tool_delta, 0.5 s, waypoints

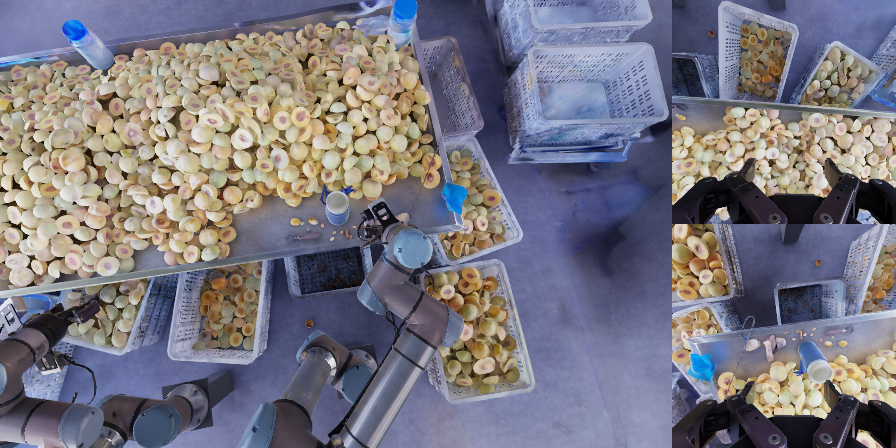R 133 992 214, -7 93 36, -100 -7 -2, 87. L -663 933 2, -9 87 49, -98 1 -20, 88. Camera 1354, 0 98 22, 100 0 0

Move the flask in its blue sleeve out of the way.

R455361703509527533500
